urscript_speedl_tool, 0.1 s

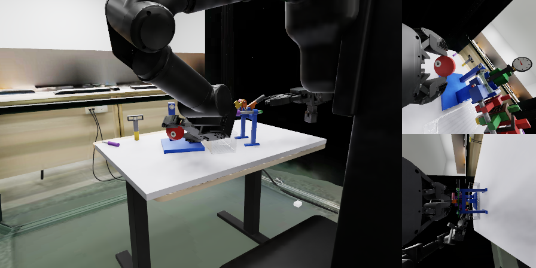R 275 153 1045, -96 17 -22, 22 -1 -97, 7. L -92 227 860, -63 31 71, 72 58 39, 64. Camera 313, 0 26 96, 100 0 0

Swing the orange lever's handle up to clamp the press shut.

speedl(in_tool([0.000, 0.000, 0.000, 0.00, 0.00, 0.00]), a=5) # right
rq_move(235) # right
speedl(in_tool([0.070, -0.016, 0.033, -0.03, 0.53, 0.46]), a=5) # left
rq_move(184) # left
